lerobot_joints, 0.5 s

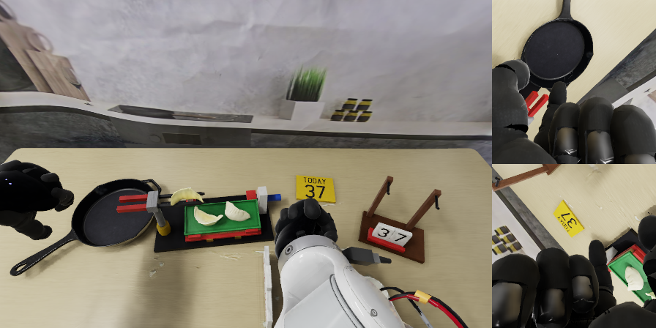R joints -84 -64 46 -127 -113 5 69, 386 -117 167, 4 -25 -97, -99 8 -6, 42, tips -48 -138 187, -30 -187 189, -26 -129 97, -21 -133 86, 2 -125 79. L joints 95 -59 -104 -127 68 -35 -62, 413 332 222, 0 8 -100, 100 0 0, 33, tips -39 128 201, -18 166 196, -20 121 110, -9 124 99, -1 121 84. Camera 163 -12 615, 70 1 -72, 0 -100 -1
{"right_j1.pos": -84.2, "right_j2.pos": -64.4, "right_j3.pos": 46.0, "right_j4.pos": -126.7, "right_j5.pos": -113.2, "right_j6.pos": 4.9, "right_j7.pos": 68.8, "right_grip.pos": 45, "right_thumb_x.pos": -48.5, "right_thumb_y.pos": -137.6, "right_thumb_z.pos": 187.0, "right_index_x.pos": -30.1, "right_index_y.pos": -187.0, "right_index_z.pos": 189.4, "right_middle_x.pos": -25.6, "right_middle_y.pos": -129.2, "right_middle_z.pos": 97.4, "right_ring_x.pos": -20.9, "right_ring_y.pos": -133.4, "right_ring_z.pos": 86.3, "right_little_x.pos": 2.0, "right_little_y.pos": -124.8, "right_little_z.pos": 79.2, "left_j1.pos": 94.7, "left_j2.pos": -58.7, "left_j3.pos": -104.1, "left_j4.pos": -126.7, "left_j5.pos": 68.2, "left_j6.pos": -35.2, "left_j7.pos": -62.1, "left_grip.pos": 34, "left_thumb_x.pos": -38.9, "left_thumb_y.pos": 127.9, "left_thumb_z.pos": 201.1, "left_index_x.pos": -17.9, "left_index_y.pos": 165.7, "left_index_z.pos": 196.3, "left_middle_x.pos": -20.3, "left_middle_y.pos": 121.2, "left_middle_z.pos": 109.5, "left_ring_x.pos": -8.7, "left_ring_y.pos": 123.6, "left_ring_z.pos": 98.9, "left_little_x.pos": -0.5, "left_little_y.pos": 121.5, "left_little_z.pos": 84.1}

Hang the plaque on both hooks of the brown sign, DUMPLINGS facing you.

{"right_j1.pos": -79.1, "right_j2.pos": -77.1, "right_j3.pos": 34.6, "right_j4.pos": -114.6, "right_j5.pos": -126.3, "right_j6.pos": -2.8, "right_j7.pos": 77.3, "right_grip.pos": 58, "right_thumb_x.pos": -55.2, "right_thumb_y.pos": -131.5, "right_thumb_z.pos": 187.9, "right_index_x.pos": -36.5, "right_index_y.pos": -194.9, "right_index_z.pos": 191.2, "right_middle_x.pos": -25.6, "right_middle_y.pos": -129.2, "right_middle_z.pos": 97.4, "right_ring_x.pos": -20.9, "right_ring_y.pos": -133.4, "right_ring_z.pos": 86.3, "right_little_x.pos": 2.0, "right_little_y.pos": -124.8, "right_little_z.pos": 79.2, "left_j1.pos": 94.7, "left_j2.pos": -58.7, "left_j3.pos": -104.1, "left_j4.pos": -126.7, "left_j5.pos": 68.2, "left_j6.pos": -35.2, "left_j7.pos": -62.1, "left_grip.pos": 34, "left_thumb_x.pos": -38.6, "left_thumb_y.pos": 127.1, "left_thumb_z.pos": 201.2, "left_index_x.pos": -18.3, "left_index_y.pos": 166.3, "left_index_z.pos": 196.6, "left_middle_x.pos": -20.3, "left_middle_y.pos": 121.2, "left_middle_z.pos": 109.5, "left_ring_x.pos": -8.7, "left_ring_y.pos": 123.5, "left_ring_z.pos": 98.9, "left_little_x.pos": -0.5, "left_little_y.pos": 121.5, "left_little_z.pos": 84.2}
